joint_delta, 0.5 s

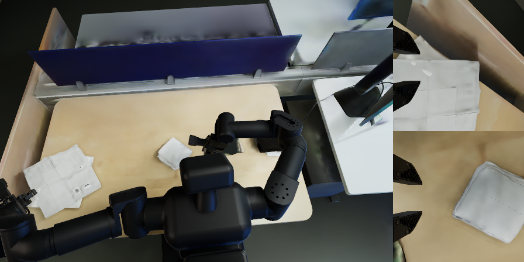R joints -80 -37 95 -116 -85 66 -14, 354 -37 91, 11 24 -96, 97 -24 5, 43. L joints -42 116 -91 -80 110 12 -12, 180 830 183, 45 35 -82, 54 -84 -6, 43. Camera -112 32 1289, 46 -3 -89, -8 -100 -1

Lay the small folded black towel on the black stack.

R419459606463726506749501 L500500500500500500500501
